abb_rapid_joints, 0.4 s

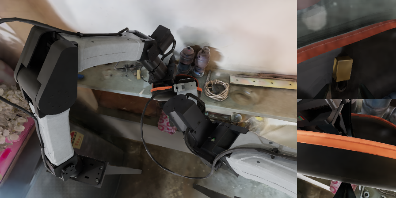R joints 60 94 46 3 30 25, 277 -4 89, 74 28 -61, 36 -93 1, 0. L joints -28 122 87 -41 24 -34, 367 38 29, 1 -46 -89, 6 -89 46, 25. Camera 54 -3 554, 41 20 -89, 23 -97 -11
T_ROB_R: MoveAbsJ [59.7,94.1,46.3,3.3,29.8,25.3], vmax, fine, tool0;
T_ROB_R: g_MoveTo 0.0;
T_ROB_L: MoveAbsJ [-27.9,122.4,87.1,-40.7,23.7,-34.3], vmax, fine, tool0;
T_ROB_L: g_MoveTo 24.9;

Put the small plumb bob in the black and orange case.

T_ROB_L: MoveAbsJ [-25.9,118.0,88.4,-47.4,23.7,-32.1], vmax, fine, tool0;
T_ROB_L: g_MoveTo 25.0;
